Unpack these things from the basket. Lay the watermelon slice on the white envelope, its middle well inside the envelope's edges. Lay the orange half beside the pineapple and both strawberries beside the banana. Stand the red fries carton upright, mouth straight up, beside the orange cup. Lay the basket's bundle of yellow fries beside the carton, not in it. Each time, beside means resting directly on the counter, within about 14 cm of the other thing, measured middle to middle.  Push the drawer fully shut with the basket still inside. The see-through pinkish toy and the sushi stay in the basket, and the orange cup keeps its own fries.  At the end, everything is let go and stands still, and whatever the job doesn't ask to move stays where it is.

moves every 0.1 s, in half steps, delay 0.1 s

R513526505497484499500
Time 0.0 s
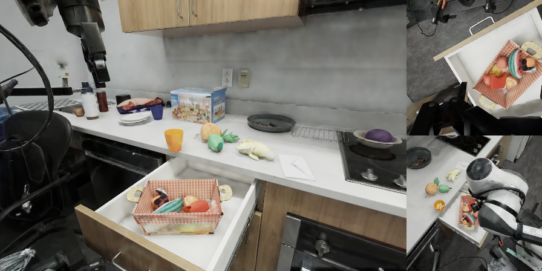C521 R444517360519597484448524582088e382454262

R526554508496468500500
R530558509493456499460
R531552506490450498460
R526536504488446499460
R521524504488444499460
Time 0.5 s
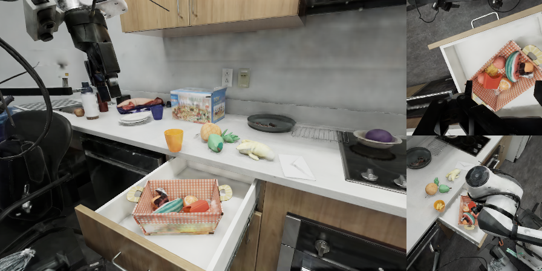C521 R448525361523596485431527567066e384454262

R519518505488444497465
R521518504488444497475
R521522504488444497485
R524524505488444497494
R524528505486444498500
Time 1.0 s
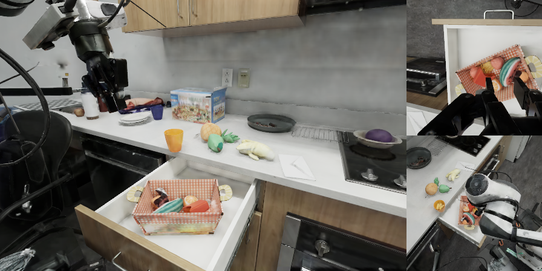C521 R450530362530594486412533535031e387453261

R527530506486446498500
R527532506485446496500
R527534508485446496500
R527534508483446496500
R526534508483446496500
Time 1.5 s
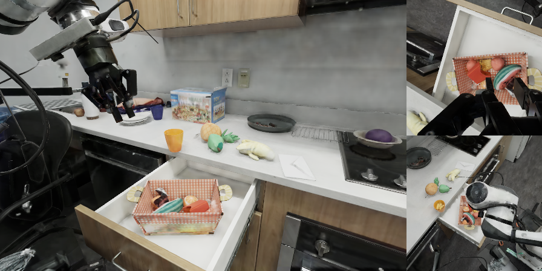C521 R454536363536593487407536501031e389452261

R526536508481446497500
R526536508481446497500
R526538508481446497500
R526538510481446495500
R526540510481446495500
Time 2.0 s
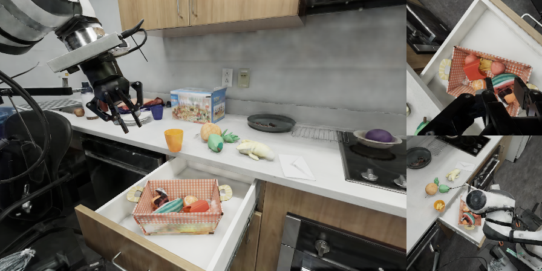C521 R457542364541591489412536470031e392451262

R526542510479446496500
R525542511479448496500
R525542511479448496500
R525544511477448497500
R525546511477448497500
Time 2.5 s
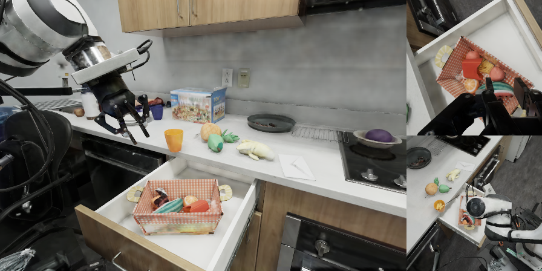C521 R461550365547588490427532439031e395450265

R525546511476448495500
R525548511476448495500
R523548512474450496500
R523550512474450496500
R523550514474450496500
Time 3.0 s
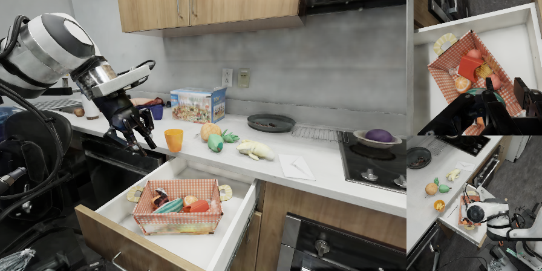C521 R464559366552585491451522416031e399449271

R523550514474450496500
R523550512472452497500
R523548512472452497500
R523546512472452497500
R525546511472452495500
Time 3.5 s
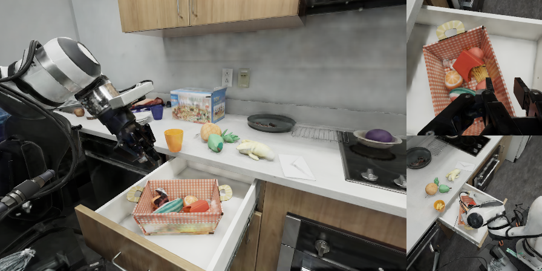C521 R467569368558581493482505402031e404448279

R524546509470454496500
R524546509470454496500
R522546510470454496500
R522548510468454497500
R522556510468456497500
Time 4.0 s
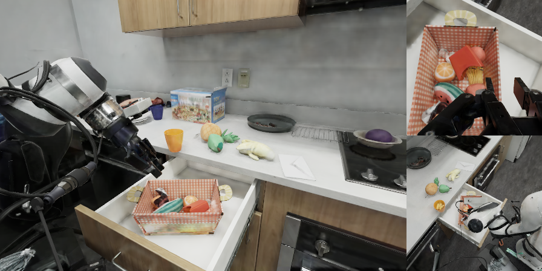C521 R470576368563578494507487401031e409448286

R523564512468456497500
R524570516468456497500
R523572518466456497500
R524572520465458496500
R523570523465458496500
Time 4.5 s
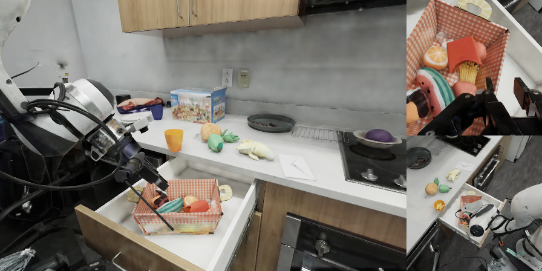C521 R472589368567574496534464413031e416450297

R520550522475470498500
R521546519476474495500
R523538518478476494500
R522534516478476494500
R517526514482482495500
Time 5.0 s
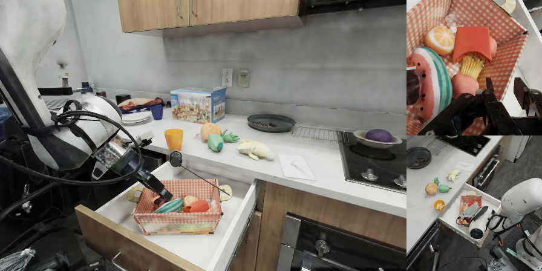C521 R474597369569572497546452425031e421452305

R519522513485484496500
R519518513488486497500
R519516513489486496500
R521516513489488496500
R521518513489488496500
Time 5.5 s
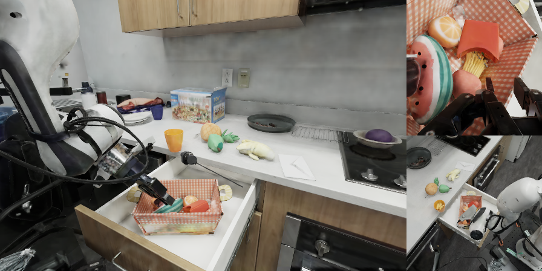C521 R474601369570571497551446433031e424454310

R522518510489488496500
R520514511492492497500
R519508509495494498500
R517504510
R517500510
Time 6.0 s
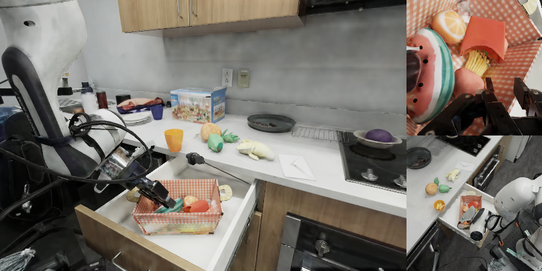C521 R475604369571570497553444437031e426456312

R517498510
R517498508
R516500506
R511500504
R505502502
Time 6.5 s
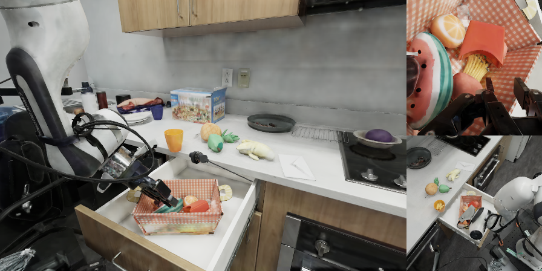C521 R477603370572570498554443438031e427456313

hold
hold
hold
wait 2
R513510499
R527522497
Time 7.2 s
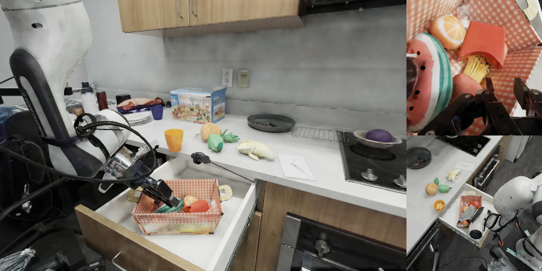C521 R478604371572570498554442439031e429457314

R541536495
R546546495
R532540499
R523538503
R518534505
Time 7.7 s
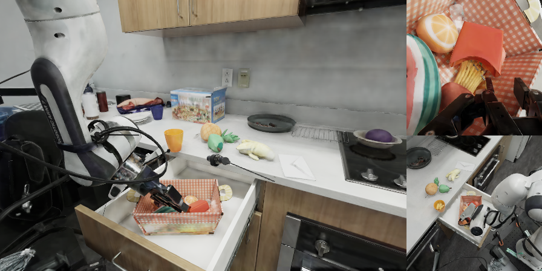C521 R485609369573569497554441440031e432460317

R518530505
R517528504
R512522503
R508520503
R508518503
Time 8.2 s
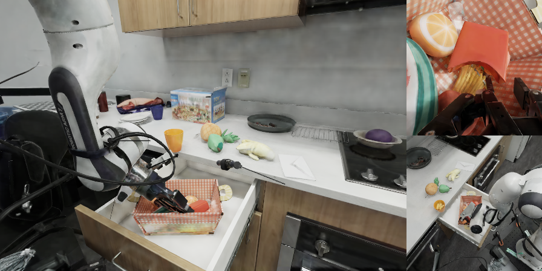C521 R489613369573569497554440440031e436463320

R506518504
R505518502
R505516502503504503500
R503516503503502503500
R503514501
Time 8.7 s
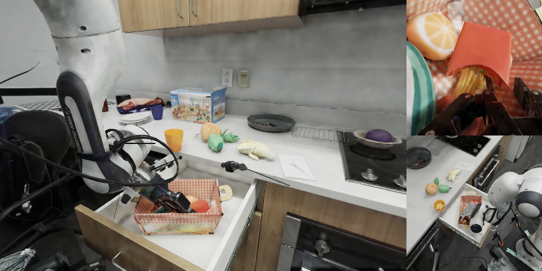C521 R490614370573569497554440440031e437464321

R502512499505502502500
R500510500505504502500
R498508501505504502500
R497506499503504503500
R497506499503504503469
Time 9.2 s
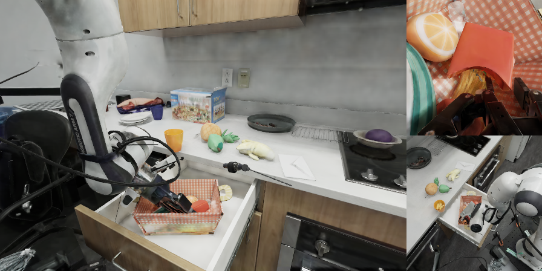C521 R491615370573568497554440440031e438465321

R497504499503504503469
R496504500503502503471
R496504500503502503481
R496504500502502504491
R496504500502500504494
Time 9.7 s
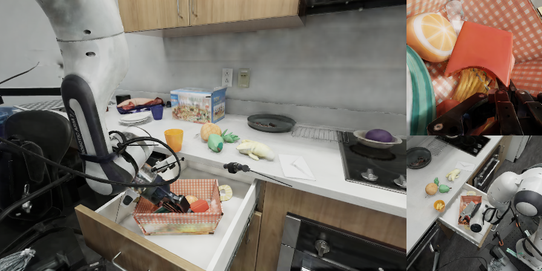C521 R491615370573569497553442438006e438465322

R496502500501500502494
R496502500501500502494
hold
hold
hold
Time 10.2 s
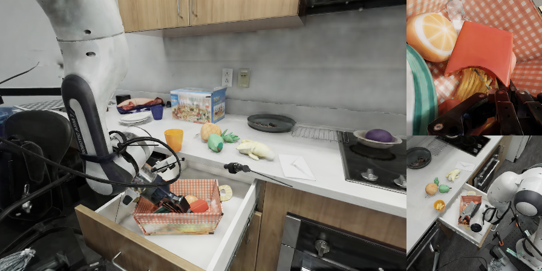C521 R491616370572569497553443438006e438464321

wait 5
R499476498
R499454498
R501430497504502500494
R503410497511508500494
R501396497523516503494
R499390498534522503494
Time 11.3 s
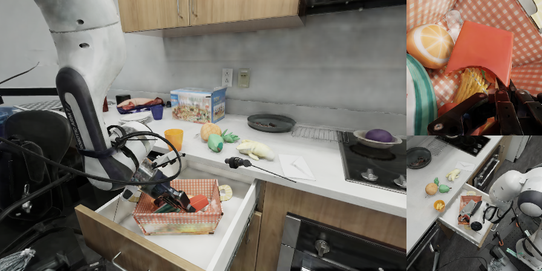C521 R491609372570571500553448434006e435461316

R497388503541526504494
R494390507544530505494
R492390517544532507494
R491388528544534507494
R491392539545532509494
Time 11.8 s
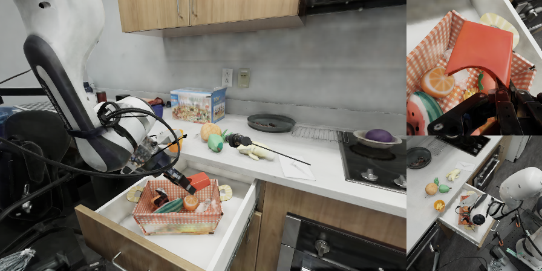C521 R491591379566574510542474413006e427453304

R490396548547532508494
R492406552547530508494
R494414555548530510494
R495420563547530512495
R496422571548528514494
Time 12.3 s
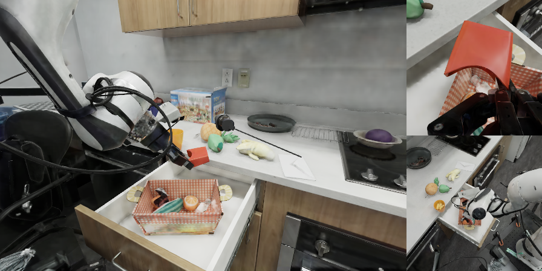C521 R489576389563575522528504404006e422450297

R498422584548528514494
R498420595548528514495
R497420608547528517494
R493418619547528517494
R491430618543526518495
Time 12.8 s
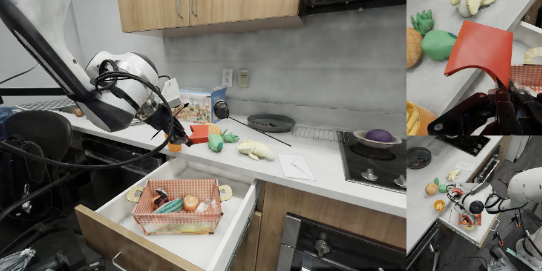C521 R489561407560572535512535407006e421450297

R491444613539524518494
R490460596531520517494
R490468596532520519495
R489470599535520520495
R489474585530518518495
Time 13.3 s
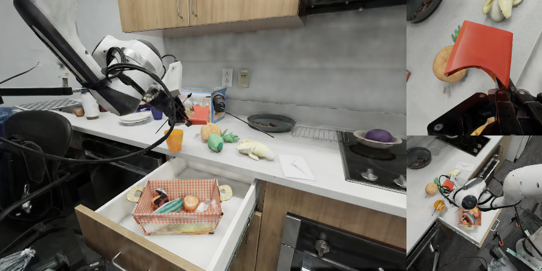C521 R487553422556570544497555417006e423451301

R487474591530520519494
R485474596534522522495
R487480580527518517495
R485484585528520518495
R483486590529522522495
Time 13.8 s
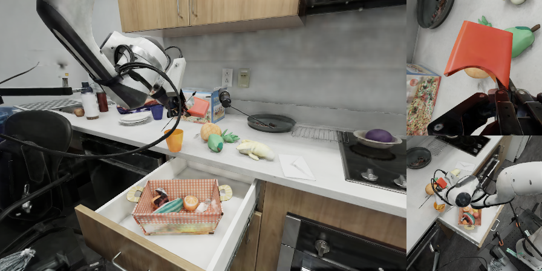C521 R485549435553568551481568429006e427454307

R480488598534526527495
R478492604537528530495
R476500600538528531495
R475506598538528531495
R475514592536528532495
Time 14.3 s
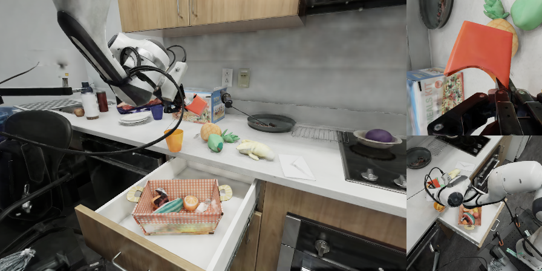C521 R481549449549566557457575451006e430458314

R473518588536528532495
R473518584536526532495
R472518580536526532495
R471518574536526532495
R471516567536526532495
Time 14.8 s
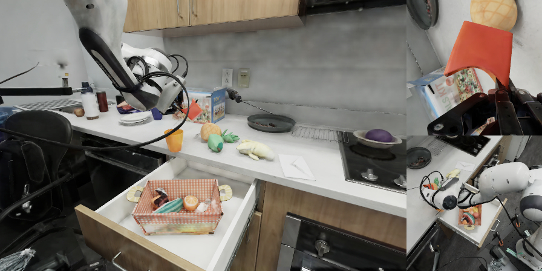C521 R476555460545563563434571475006e434463321

R467518565534526533495
R464518562535526535495
R457520556533526536495
R448524551532526538495
R442524541530526539495
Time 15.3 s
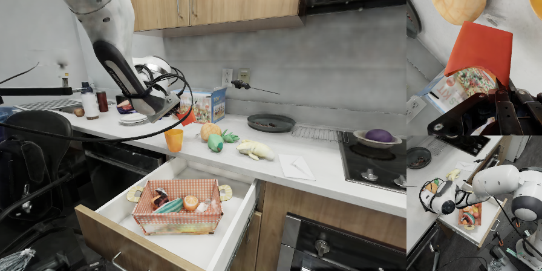C521 R469561466540561568417555500006e435467327

R438524532528526540495
R442520523528526540495
R448516516528526540495
R453514512525526537495
R456514509522524534495
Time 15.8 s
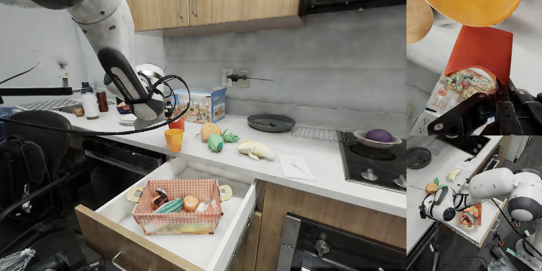C521 R459567467535561571407532519006e435469329

R470506507516516521495
R478510505509510511495
R485510505505506502495
R485512505504506498495
R486508504505504498495
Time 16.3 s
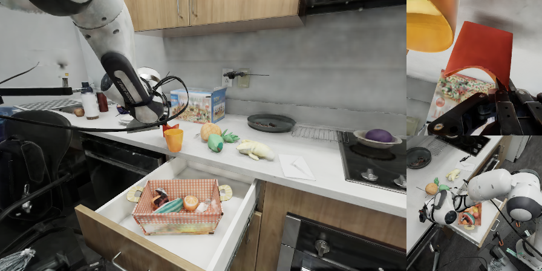C521 R455571467532561572405520525006e436471330

R492508506505504496495
R496506506505504496495
R499506507505506496495
R500506509505506496495
R498504510504504494495
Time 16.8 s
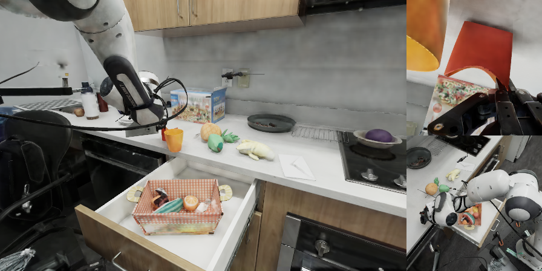C521 R454574467532561572405520525006e437472331

R498500510504504494495
R500500509503504497495
R500500509503504497495
R500500509503504497495
R500500509503504497495
R500500509503504497495
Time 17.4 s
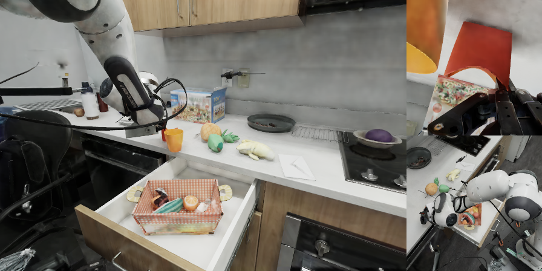C521 R454574467533561572406521525006e437472332

R499500507
R498500505
hold
hold
hold
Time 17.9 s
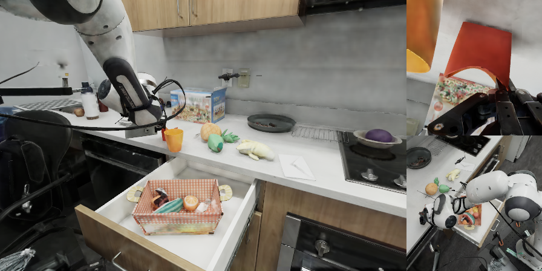C521 R454574468535559573406522527006e437472332

hold
R500498500500500500523
R500498500500500500523
R500498500500500500522
R500496500500500500512
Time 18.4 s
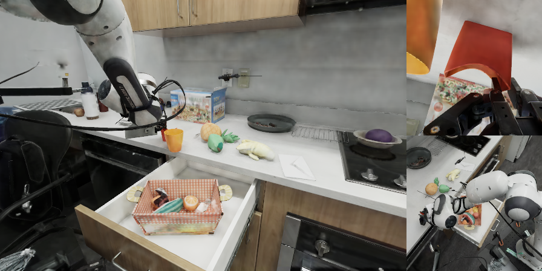C521 R454575468535560572406522527027e437472332

R501492502
R501492502
R501492502
R501492502
R501492502
R500494500
R499496498
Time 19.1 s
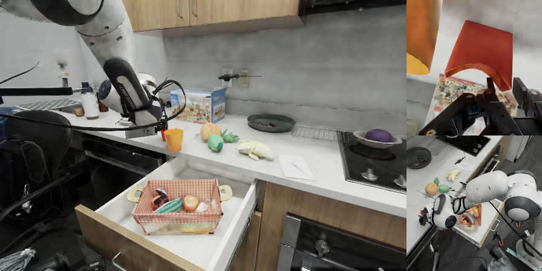C521 R454575468535559573406522527029e437472332

hold
hold
hold
hold
hold
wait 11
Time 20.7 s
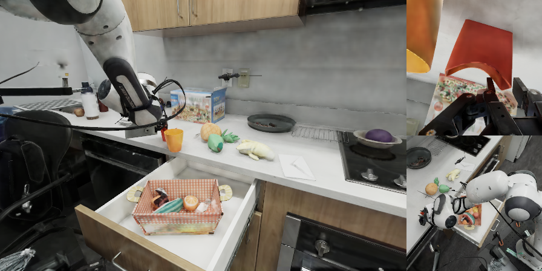C521 R454574468535559573406522527029e436471331

hold
R496476491
R491454480
R503422462496500500500
R516400447490498498500
R534392417481496497534
R542396396476496495534
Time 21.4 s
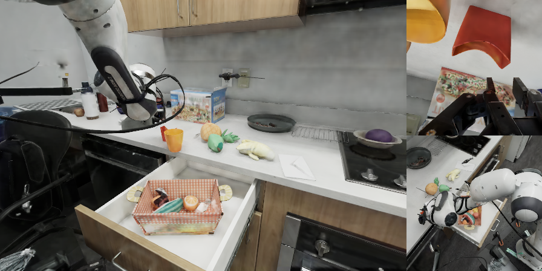C521 R453562464533563570406521525031e433465324

R534428409481496495531
R523458403481496495522
R513484400479496496513
R510496393477494497500
R506498414482496499500
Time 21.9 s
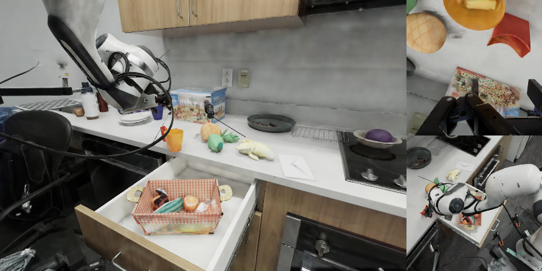C521 R459551448532571563405525520062e427456310

R507506412484496498500
R505514408486496498500
R507522401484494498500
R506518419488496499500
R506522419484496498500
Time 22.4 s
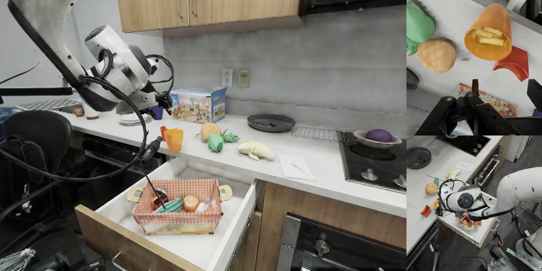C521 R461553431530577557405526515062e421451301

R505526417481494497500
R504532411478492499500
R503526427481494497500
R504530424479492498500
R507536421478492499500
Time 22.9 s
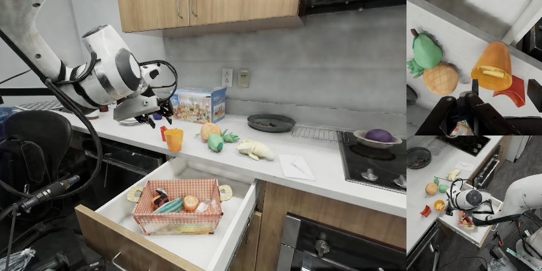C521 R463558419528582550404527509062e416449295

R507542412474492500500
R503534431478494499500
R500536430478494499500
R501540428478492501500
R504546420477492502500
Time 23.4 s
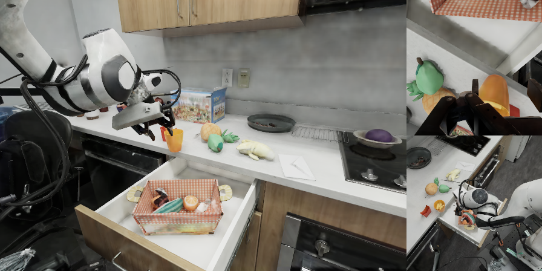C521 R465565405526587541404528503062e413448291

R502536436481494502500
R502538436477492502500
R502544434475492502500
R503550427471490504500
R501540443477492503500
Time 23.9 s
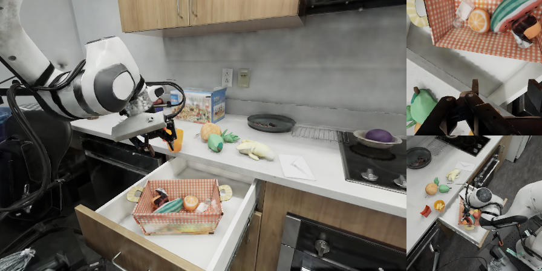C521 R467573392524592531404527495062e412448289

R501544443476490504500
R502550440474490505500
R504558435470488507500
R506570438470488507500
R507578447472490506500
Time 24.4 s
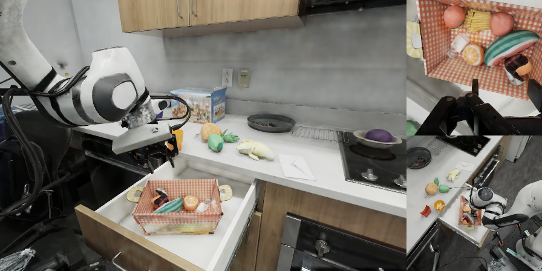C521 R468583378520596517404522486062e415448290

R509580457476490506500
R513574466478492505500
R516566478482492504500
R518558490485492500500
R518550501487492499500
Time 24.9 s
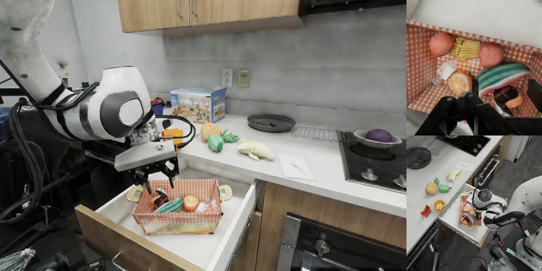C521 R468595370516598508404517479062e419449294

R518542512491496500500
R518536516494498501500
R519532518494498501500
R518532516493498499500
R518532516495498498500
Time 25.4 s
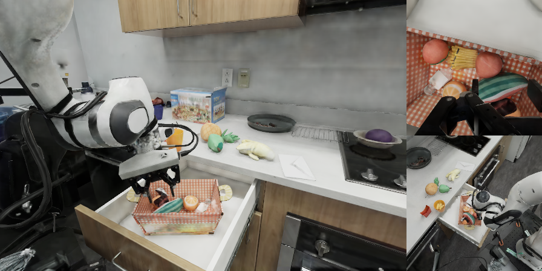C521 R468599370515599505404516477062e423451298

R518532516
R516526517
R514520518
R514514518
R514510518
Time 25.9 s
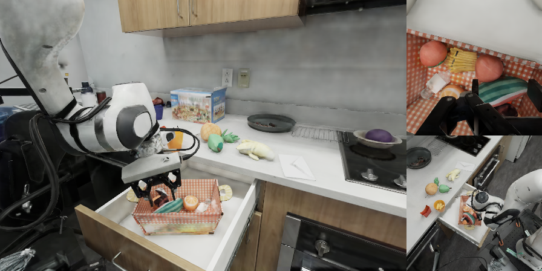C521 R469602370515599504404516476062e426452301

R513510514
R508508509
R504506505
hold
hold
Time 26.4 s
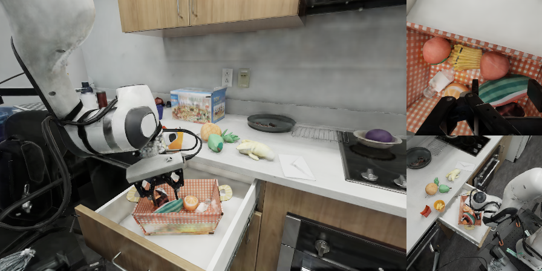C521 R471603372516599503404516476062e428453303

R498496496
R498496496
R498496495
R498496495
R498496495
R498496495
R498496495
R498496495
R498496495
R498496495
R498496495
R498498496
hold
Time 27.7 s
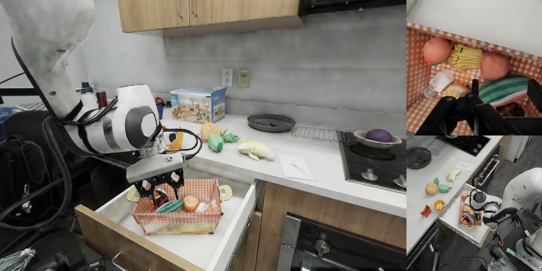C521 R471603372516599503404516476062e428453303

hold
hold
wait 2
R505520502498500501500
R511538504
R513556505
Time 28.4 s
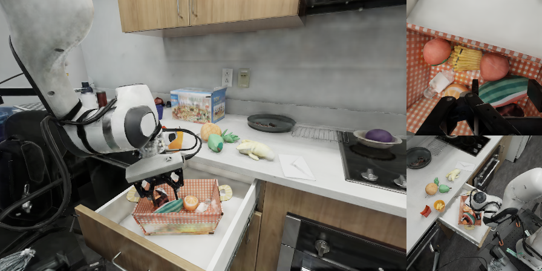C521 R470603371517599503404517476062e428453303

R515570509
R517578519
R515580524
R512566527
R510558528
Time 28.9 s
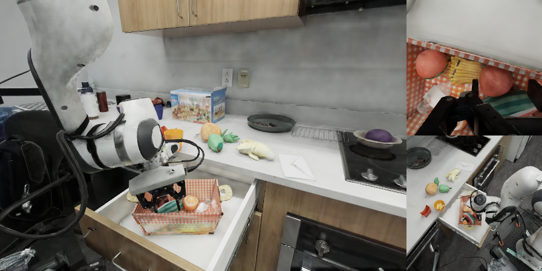C521 R472614369516599501404516476062e434457309

R509550526
R510546524
R510544522
R509538520
R509536520
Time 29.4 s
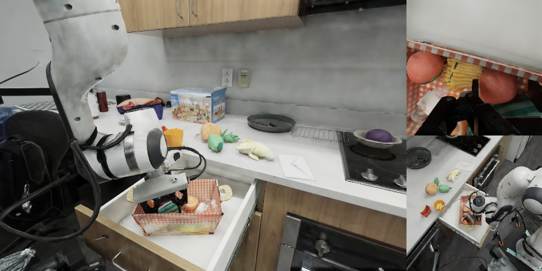C521 R473619370516599501404516476062e438460314

R509536520
R506534519
R506532519
R505532517
R505530517
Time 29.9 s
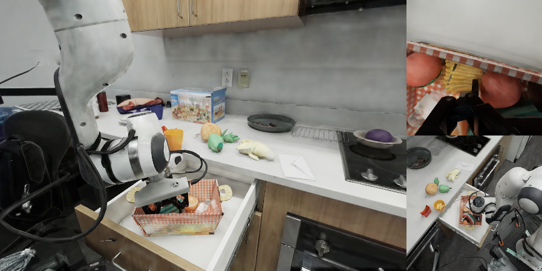C521 R474621370516599501404516476062e439462317

R505530517
R505526517
R505522517
R505520517
R505518517
